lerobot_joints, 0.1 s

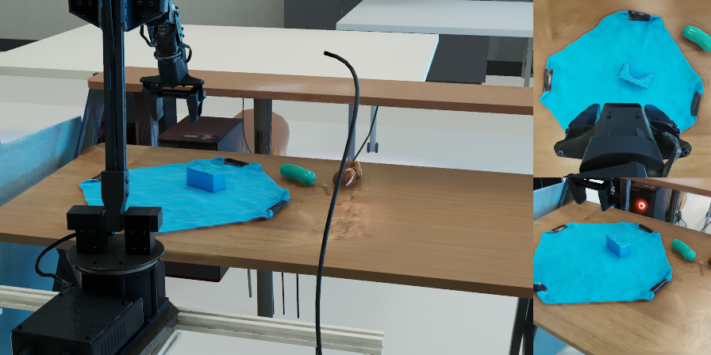R joints 14 9 1 -3 66 14, 368 79 137, 23 -2 -97, 0 -100 2, 52. Camera -774 -407 453, 91 27 -32, 29 -96 0
{"j1.pos": 13.5, "j2.pos": 9.4, "j3.pos": 0.9, "j4.pos": -2.9, "j5.pos": 65.6, "j6.pos": 13.9, "grip.pos": 100}

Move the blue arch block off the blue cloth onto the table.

{"j1.pos": 13.1, "j2.pos": 10.8, "j3.pos": -0.3, "j4.pos": -2.6, "j5.pos": 66.6, "j6.pos": 9.7, "grip.pos": 100}
